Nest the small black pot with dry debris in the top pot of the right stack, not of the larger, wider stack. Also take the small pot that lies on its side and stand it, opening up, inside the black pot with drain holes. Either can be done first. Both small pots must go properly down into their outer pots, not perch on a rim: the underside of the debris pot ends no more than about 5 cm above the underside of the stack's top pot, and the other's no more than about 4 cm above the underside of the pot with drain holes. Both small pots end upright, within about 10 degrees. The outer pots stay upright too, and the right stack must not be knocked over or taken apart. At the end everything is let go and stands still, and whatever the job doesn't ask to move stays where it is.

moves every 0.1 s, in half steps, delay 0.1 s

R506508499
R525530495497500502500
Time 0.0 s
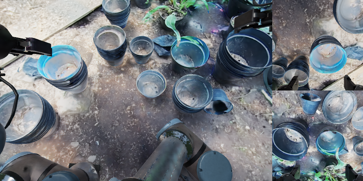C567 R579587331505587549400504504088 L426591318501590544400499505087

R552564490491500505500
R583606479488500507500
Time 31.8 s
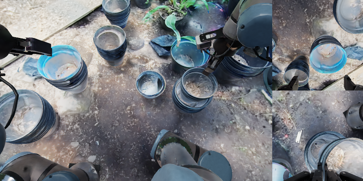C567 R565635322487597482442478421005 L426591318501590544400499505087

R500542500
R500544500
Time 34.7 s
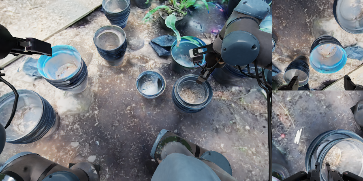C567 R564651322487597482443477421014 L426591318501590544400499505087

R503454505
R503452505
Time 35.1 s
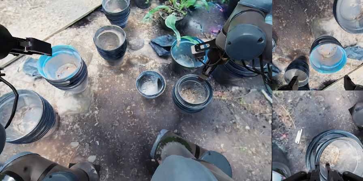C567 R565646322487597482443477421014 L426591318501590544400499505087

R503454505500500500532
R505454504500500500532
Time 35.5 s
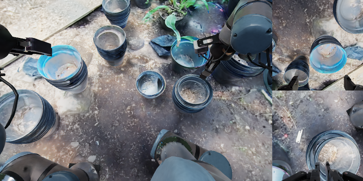C567 R565641323487597481443477421018 L426591318501590544400499505087

R501486502500500500523
R501492502500500500508
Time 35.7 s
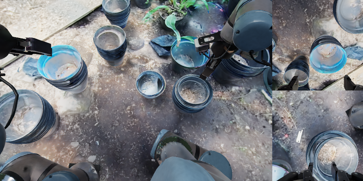C567 R565640323487597481443477421038 L426591318501590544400499505087

R501496502
hold
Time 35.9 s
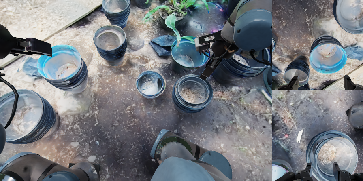C567 R565639323487597481443477421045 L426591318501590544400499505087

hold
hold
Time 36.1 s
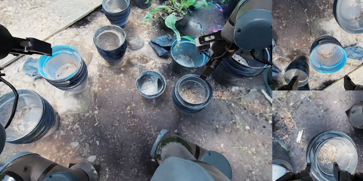C567 R565639323487597482442477421045 L426591318501590544400499505087

hold
R503474505
R507412512
R511354515
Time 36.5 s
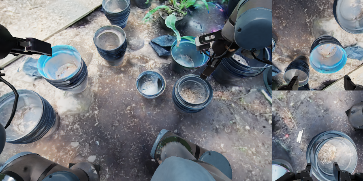C567 R565638323487597482442477421046 L426591318501590544400499505087

R510338513
R507370508
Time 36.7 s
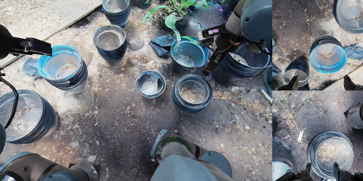C567 R566630324487597481443477421046 L426591318501590544400499505087

R504414502
R502452499
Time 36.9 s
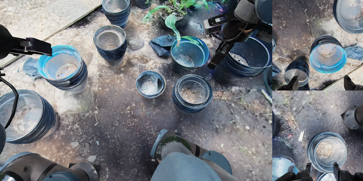C567 R567621325487597481443477421046 L426591318501590544400499505087

R500476500
R500492500
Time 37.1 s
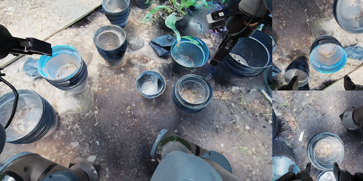C567 R567617325487597481443477421046 L426591318501590544400499505087

hold
R500508500
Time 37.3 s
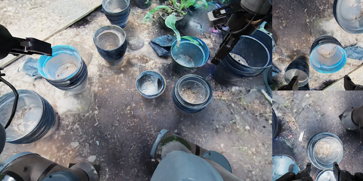C567 R567615325487597481443477421046 L426591318501590544400499505087

R500510500
R500510500
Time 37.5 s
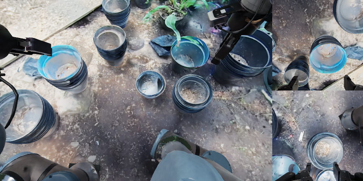C567 R567615325487597482443477421046 L426591318501590544400499505087

R500508500
R500506500
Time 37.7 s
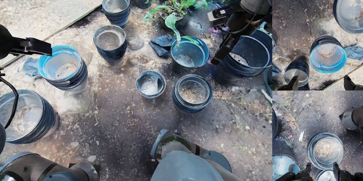C567 R567616325487597482443477421046 L426591318501590544400499505087

hold
hold
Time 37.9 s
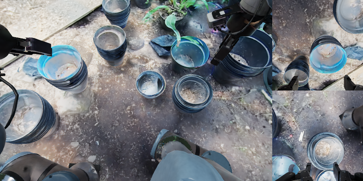C567 R567616325487597481443477421046 L426591318501590544400499505087

hold
hold
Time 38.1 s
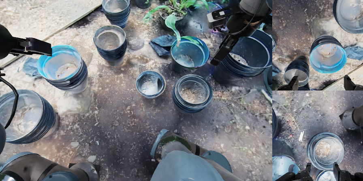C567 R567617325487597481443477421046 L426591318501590544400499505087

hold
hold
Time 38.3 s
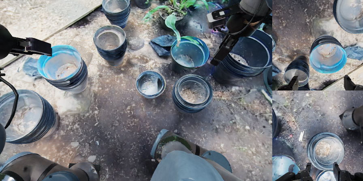C567 R567617325487597481443477421046 L426591318501590544400499505087

hold
hold
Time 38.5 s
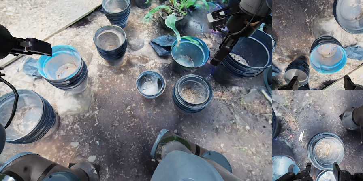C567 R567617325487597481443477421046 L426591318501590544400499505087

hold
hold
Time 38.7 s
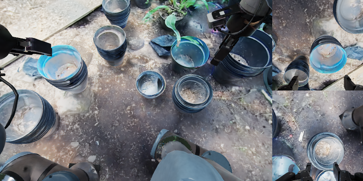C567 R567617325487597481443477421046 L426591318501590544400499505087

hold
hold
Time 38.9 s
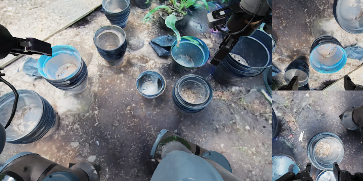C567 R567617325487597481443477421046 L426591318501590544400499505087

hold
hold
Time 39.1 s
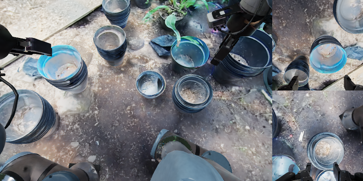C567 R567616325487597481443477421046 L426591318501590544400499505087

done
